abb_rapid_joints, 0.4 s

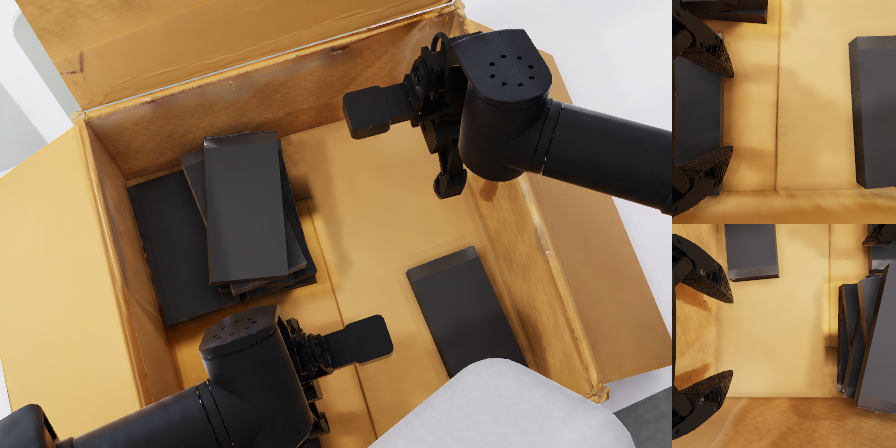R joints -55 -40 69 -90 14 51 74, 487 -232 89, 1 6 -100, 99 -12 0, 92. L joints -53 28 -93 -113 21 75 -27, 286 24 3, -2 -16 -99, -99 11 0, 92. Camera 148 47 1132, 28 -12 -95, -40 -92 0
T_ROB_R: MoveAbsJ [-54.8,-40.2,69.1,-90.2,13.6,51.3,73.7], vmax, fine, tool0;
T_ROB_R: g_MoveTo 91.6;
T_ROB_L: MoveAbsJ [-53.5,27.9,-93.0,-112.6,20.6,74.5,-27.4], vmax, fine, tool0;
T_ROB_L: g_MoveTo 91.5;

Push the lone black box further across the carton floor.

T_ROB_R: MoveAbsJ [-54.9,-40.2,69.1,-90.2,13.6,51.3,73.8], vmax, fine, tool0;
T_ROB_R: g_MoveTo 92.4;
T_ROB_L: MoveAbsJ [-57.3,35.0,-95.4,-117.2,20.2,73.9,-29.6], vmax, fine, tool0;
T_ROB_L: g_MoveTo 91.4;
